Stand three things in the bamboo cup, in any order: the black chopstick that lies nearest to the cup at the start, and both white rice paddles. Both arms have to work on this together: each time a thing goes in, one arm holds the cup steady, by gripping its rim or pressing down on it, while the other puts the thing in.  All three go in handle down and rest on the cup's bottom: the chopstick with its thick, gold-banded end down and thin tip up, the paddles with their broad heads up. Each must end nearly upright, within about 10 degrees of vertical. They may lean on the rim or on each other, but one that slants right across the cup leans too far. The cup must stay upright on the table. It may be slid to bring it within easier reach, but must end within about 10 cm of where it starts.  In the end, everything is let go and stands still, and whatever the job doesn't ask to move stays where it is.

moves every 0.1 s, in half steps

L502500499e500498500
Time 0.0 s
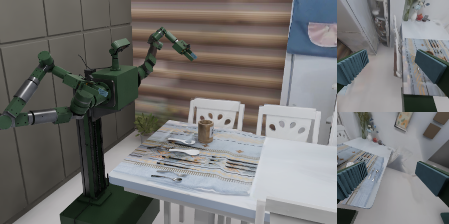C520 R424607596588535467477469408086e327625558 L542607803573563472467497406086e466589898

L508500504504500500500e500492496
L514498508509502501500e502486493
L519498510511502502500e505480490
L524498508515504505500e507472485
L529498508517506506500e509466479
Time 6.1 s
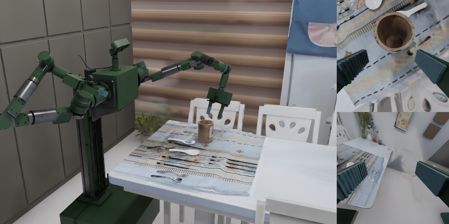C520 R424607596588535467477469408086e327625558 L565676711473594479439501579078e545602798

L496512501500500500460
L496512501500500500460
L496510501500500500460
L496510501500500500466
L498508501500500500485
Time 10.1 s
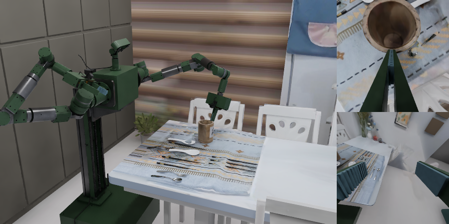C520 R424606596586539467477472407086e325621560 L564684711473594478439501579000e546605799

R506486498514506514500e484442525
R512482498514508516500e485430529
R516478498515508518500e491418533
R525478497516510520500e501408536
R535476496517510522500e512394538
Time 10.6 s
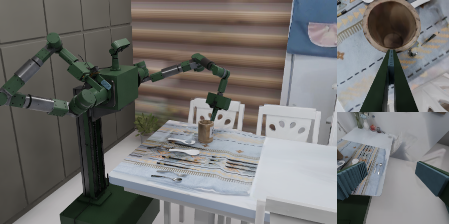C520 R428599595575558469473483405086e323599570 L564684711473594478439501579000e546605799

R546476498515510524500e527386539
R559478497515512524500e544378539
R574482498516512526500e565376538
R587490499514512527500e587376538
R599500503512512527500e608382537
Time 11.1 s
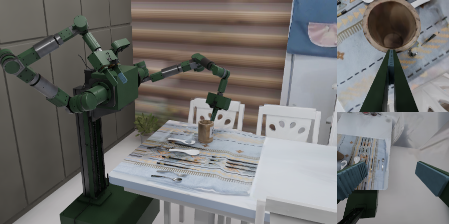C520 R448594595556578472466490406086e340568580 L564684711473594478439501579000e546605799

R614512507510510528500e628392533
R626526511510508526500e649406532
R634542516510508526500e663422531
R637562524508506527500e678442530
R640580531508504527500e687464531
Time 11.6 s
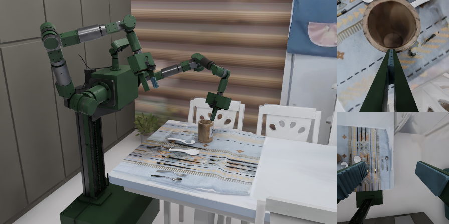C520 R483604599534591476462490408086e381547588 L564684711473594478439501579000e546605799

R639600540508502527500e693486530
R634616550507500525500e691510531
R625630560508498522500e685532533
R612644567510498522500e677550534
R599654576510496522500e668568540
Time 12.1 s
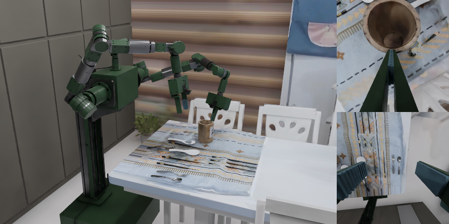C520 R517637614514598484464490407086e429553597 L564684711473594478439501579000e546605799

R583656584510496522500e654580541
R565656589510496522500e639590542
R551652592511496517500e620596543
R538648595512496515500e603596543
R524634592512496515500e586594542
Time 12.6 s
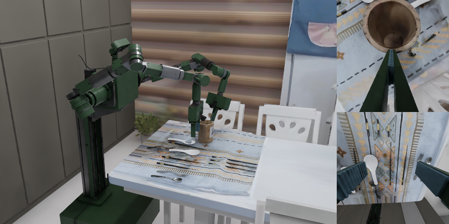C520 R532676638498600495469494405086e462576608 L564684711473594478439501579000e546605799

R513620587510496515500e571588542
R506604579509496512500e557580538
R501586570510496509500e542566531
R498566556507498508500e531554525
R496548540504500505500e522540518
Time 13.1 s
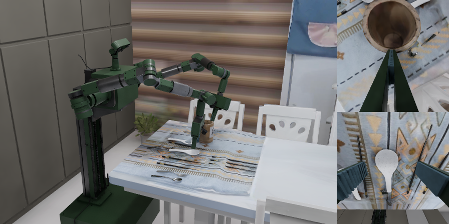C520 R534699656489599502472499404086e475594617 L564684711473594478439501579000e546605799

R496528525e511522511
R499510509e504508505
hold
hold
hold
hold
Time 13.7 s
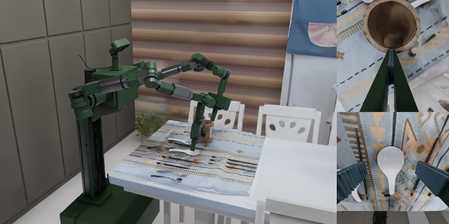C520 R533702658488599503472500404086e477597618 L564684711473594478439501579000e546605799

R498508501501498502485
R498518501501498502485
R499520503
R499516503
R499514503
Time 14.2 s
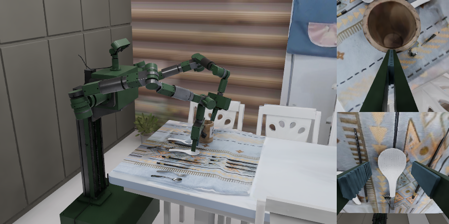C520 R534705659488599504472500404071e478598618 L564684711473594478439501579000e546605799

R498510501
R498508501
R500510500
R500510500
R498510501
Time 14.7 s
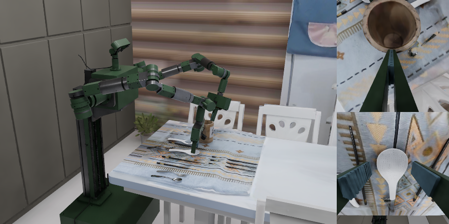C520 R533708659488599504472500404071e478600618 L564684711473594478439501579000e546605799

R498510501
R500508500
R500506500
R500506500
R500506500e501510491
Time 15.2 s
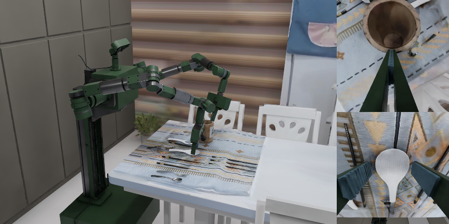C520 R533710659488599503473500404071e478601618 L564684711473594478439501579000e546605799

R500506500e500510489
R498506501
R500506500
R500506500
R498506501
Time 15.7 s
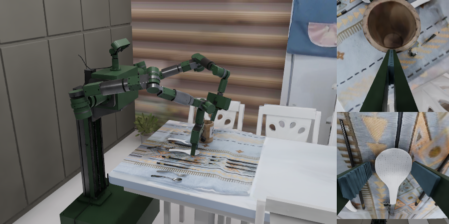C520 R533711660488599503473500404071e479603617 L564684711473594478439501579000e546605799

R500506500
R500506500
R500506500
R500504500
R500502500500500500479
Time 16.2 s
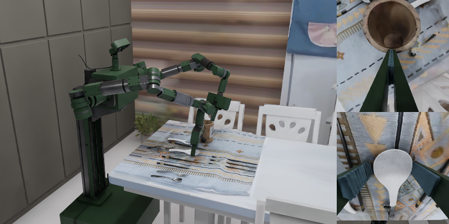C520 R533712659488599503473500404071e479604617 L564684711473594478439501579000e546605799

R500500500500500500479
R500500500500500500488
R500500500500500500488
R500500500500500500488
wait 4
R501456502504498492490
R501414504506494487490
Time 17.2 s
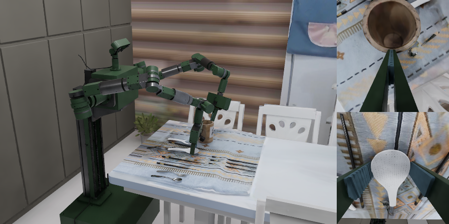C520 R532708660491599504474502403062e477599615 L564684711473594478439501579000e546605799

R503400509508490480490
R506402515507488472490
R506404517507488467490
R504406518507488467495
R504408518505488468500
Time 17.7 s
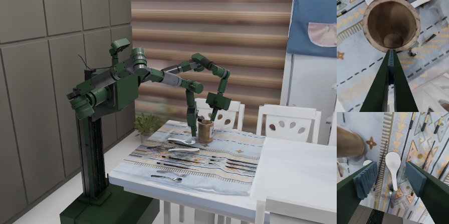C520 R533682664516598512488514402049e464578608 L564684711473594478439501579000e546605799

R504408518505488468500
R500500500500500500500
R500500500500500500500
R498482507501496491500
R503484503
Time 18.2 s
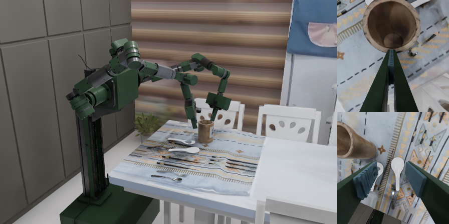C520 R534674667526596514493516402049e459572606 L564684711473594478439501579000e546605799

hold
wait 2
R501506502499498503500e508510499
R508520505496496508500e527532503
R514540510492494514500e548562508
R512560510490494519500e562588513
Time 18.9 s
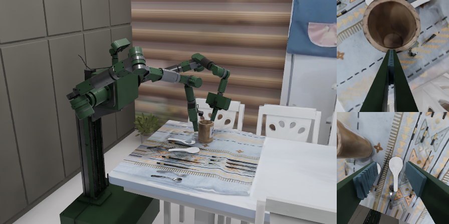C520 R536680667518598510494511401049e465581607 L564684711473594478439501579000e546605799

R510572509489494523500e566606516
R503578503489496528500e562616522
R491578499490500531500e552614525
R482572498494502530500e539606524
R480558497496504523500e526584518
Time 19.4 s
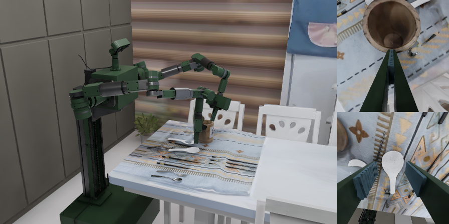C520 R535699666493600502494501400049e479608612 L564684711473594478439501579000e546605799

R484536497497502516500e515552511
R494514500498500507500e505520509
R499504503
hold
hold
hold
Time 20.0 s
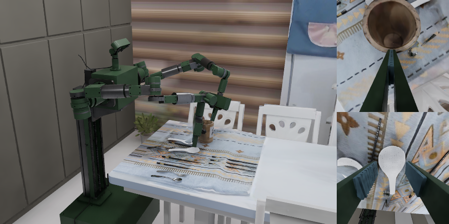C520 R533703666487599501493500400049e481614614 L564684711473594478439501579000e546605799

R494508500500500500521
R487518500500500500521
R487520499500500500506
R493512498
R494512500
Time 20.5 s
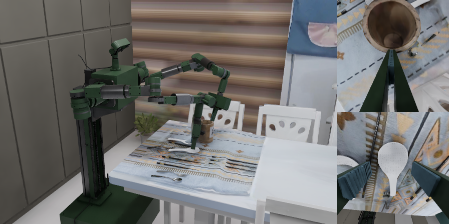C520 R532705667488599501494500400071e480615613 L564684711473594478439501579000e546605799

R491516499
R491516499
R491514499
R496508500
R500508500
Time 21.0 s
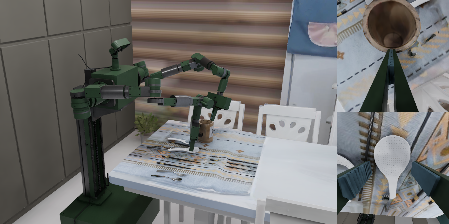C520 R530709667488599501494500400071e480616611 L564684711473594478439501579000e546605799

R498510501
R498512501
R500512500
R500508500
R502504499
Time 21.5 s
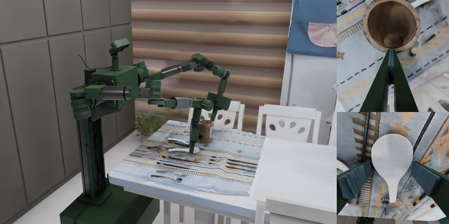C520 R529711667488599501494500400071e481618611 L564684711473594478439501579000e546605799

R504504499
R506506498
R506506500
R504504500
hold
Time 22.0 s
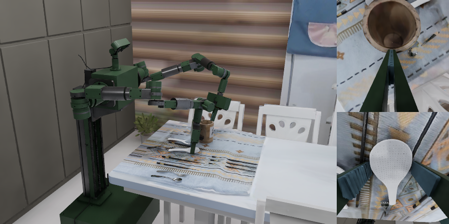C520 R531712666488599501493500400071e481619612 L564684711473594478439501579000e546605799

R504502499
R506502498
R504502500
R504500500
R506500500
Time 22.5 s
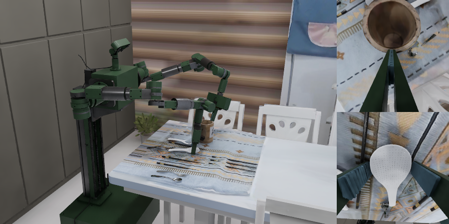C520 R532713666488599501493500400071e481619612 L564684711473594478439501579000e546605799

R506502500
R504502500
R504502499
R504500499
hold
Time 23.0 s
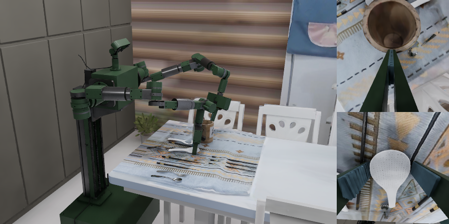C520 R533713665488599501493500400071e481620613 L564684711473594478439501579000e546605799

hold
hold
hold
R498502501
R500504500
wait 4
R500502500502498493500
R500500500502498489500
R500500500502500489500
R499502498501500487500
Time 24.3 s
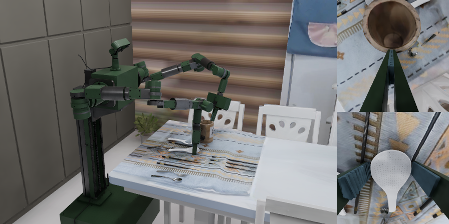C520 R534713666496600502494501400070e480618610 L564684711473594478439501579000e546605799

R499500498502500493500
hold
hold
hold
R500500500500500500479
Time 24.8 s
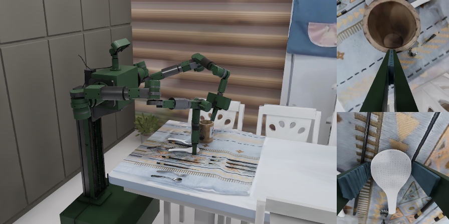C520 R534713666498600502494502400066e479617607 L564684711473594478439501579000e546605799

R500502500500500500479
R500502500500500500488
R500500500500500500488
R500500500500500500488
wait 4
R501478502502498495490
R501454504505496490490
R501470502504498494490
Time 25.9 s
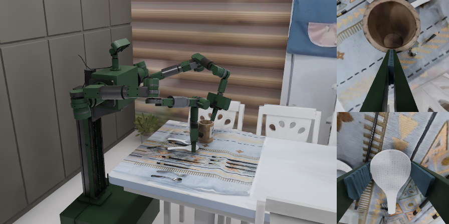C520 R533709666501600504496504400062e478614605 L564684711473594478439501579000e546605799

R502492499
hold
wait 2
R501476502502498495490
R501452504505496490490
R511438513509492478490
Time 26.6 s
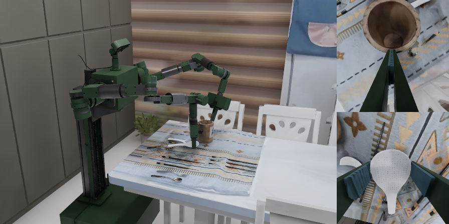C520 R533703668507599508499508400062e476609602 L564684711473594478439501579000e546605799

R517432523512490468490
R517436528511490466490
R519442529510490464490
R518444532510490464490
R519444529508490465490
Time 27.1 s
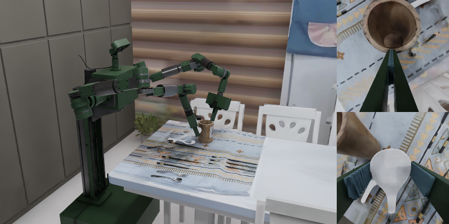C520 R538687676537591519513516402062e469599594 L564684711473594478439501579000e546605799

R518444530508490463490
R516444530508490463490
R518444530508490465490
R518444530508490465490
R518444532508488463490
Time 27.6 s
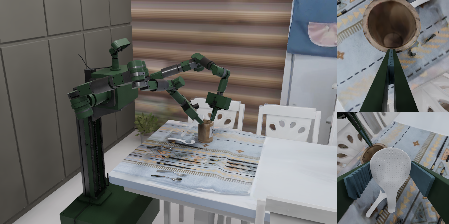C520 R543673684561573530525517405062e464591591 L564684711473594478439501579000e546605799

R518442532508488463490
R516442530508490465490
R516444530510490464490
R516446532509488462490
R516446532508488465490
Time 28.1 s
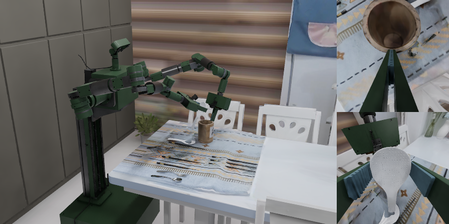C520 R548657692579545542541513410062e464595587 L564684711473594478439501579000e546605799

R514446531509490467490
R516446530510490464490
R516448530510490464490
R515448529508492465490
R514446531508494465490
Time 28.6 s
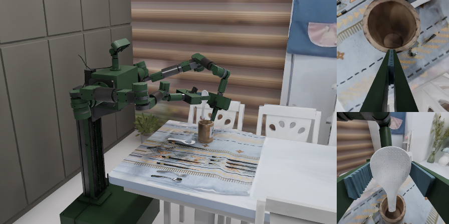C520 R553640701584510553553503415062e468615584 L564684711473594478439501579000e546605799

R514448531510494464490
R508472516506496481490
R501498504
hold
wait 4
R504516499e503514501
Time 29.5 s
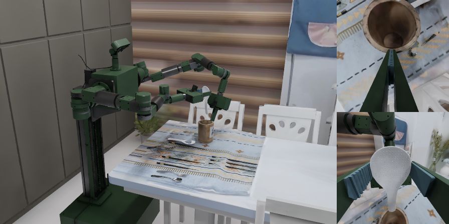C520 R554636704583498555555500416062e470626585 L564684711473594478439501579000e546605799

R516558496500502500490e507542506
R523604498501504502490e509570514
R518638504e510588520
R506644511e504590522
R495624515499498503490e501576519
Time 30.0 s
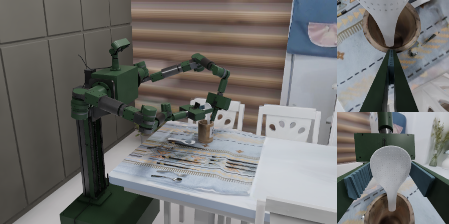C520 R558661704584498553553500415062e472642588 L564684711473594478439501579000e546605799

R492580512e498548511
R495532504e499520503
R499504503
hold
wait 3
R503506501499498503490
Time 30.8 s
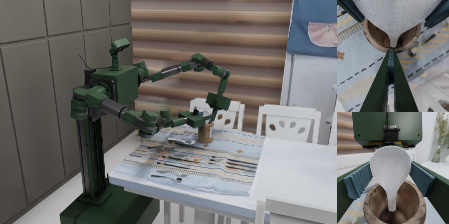C520 R557673706584500554554501416062e472648590 L564684711473594478439501579000e546605799

R506510504497498503490
R508510504495500504490
R506508504496500506490
R506506504
R506506504497500503490
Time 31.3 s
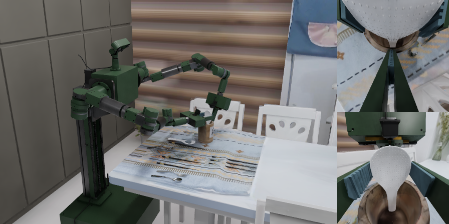C520 R559674707584504555555501416062e473645592 L564684711473594478439501579000e546605799

R506508504
R503504503499500503490
R503506503
R505504502496500501490
R503504501
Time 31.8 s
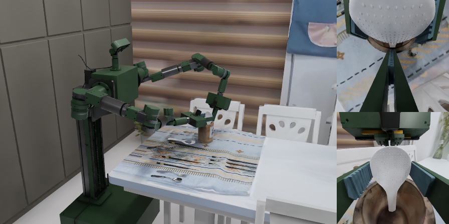C520 R560676708584507554554500416062e474643593 L564684711473594478439501579000e546605799

R503504501499500503490
R503506503
R503506503499500503490
R503504503
R503504503497500503490
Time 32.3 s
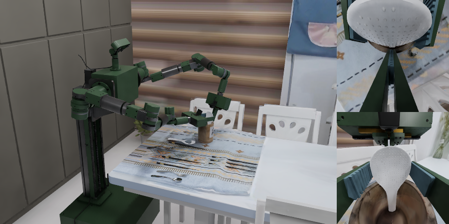C520 R561676708584509554554500416062e475641594 L564684711473594478439501579000e546605799

R503506501
R503506501
R503506501499500503490
R503504501
hold
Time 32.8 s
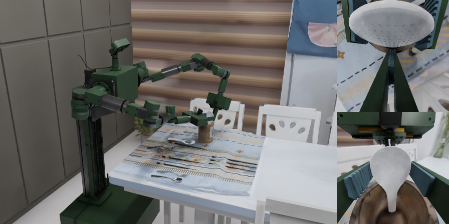C520 R562676709583511554554500416062e476639595 L564684711474594478439501579000e546605799

hold
R499504498
R499504498
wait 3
R498504501500500500514
R500504500500500500510
hold
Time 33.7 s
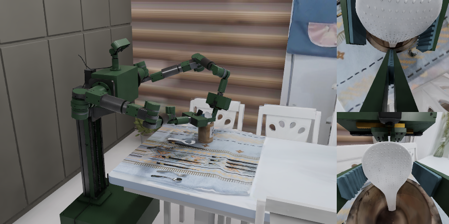C520 R562678709583512554554500416072e476639595 L564684711473594478439501579000e546605799

hold
hold
hold
hold
R472478483500500506500
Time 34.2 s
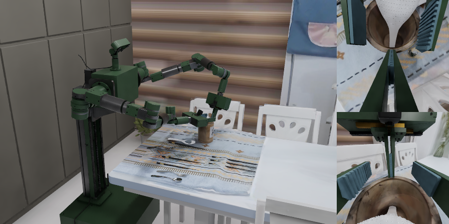C520 R560678709583513554555501416072e475637595 L564684711473594478439501579000e546605799

R444456465499502513500
R438446465498504518500
R435448475500504523500
R432450483499506526500
R432450485500508528500
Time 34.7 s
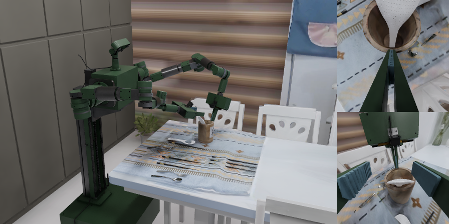C520 R542666702580531551550512414072e470610590 L564684711473594478439501579000e546605799

R431450487500508528500
R432452489500508528500
R432450489498508529500
R431450487498510529500
R461470493499506515500
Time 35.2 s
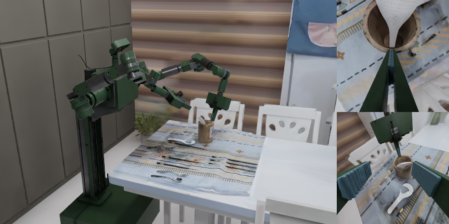C520 R524653699573551544538523410072e459581592 L564684711473594478439501579000e546605799

R493490498
hold
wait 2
R506506498501502502500e503502503
R517524489498510507500e513508512
R529546481496518517500e524512525
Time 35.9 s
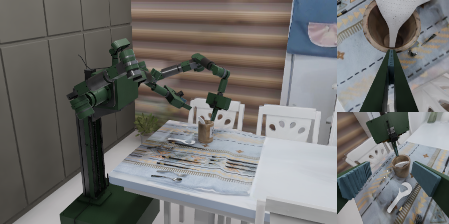C520 R527656697573555540532523408072e459580594 L564684711473594478439501579000e546605799

R536568476493526526500e533518537
R538586471491532533500e539524547
R530598472491534538500e542528555
R518604474489534540500e544532560
R503604480489534545500e543536565
